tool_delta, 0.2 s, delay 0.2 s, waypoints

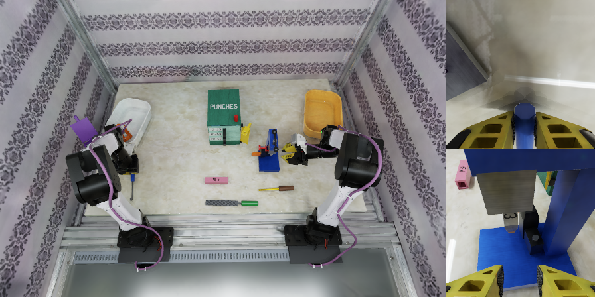R 229 881 468, -89 43 16, 17 -1 99, 26. L -398 937 418, 0 100 -4, 99 0 12, 15. Camera 957, -2 87 49, 100 2 0

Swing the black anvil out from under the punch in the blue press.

R507499499500503500501 L487506504498495501485
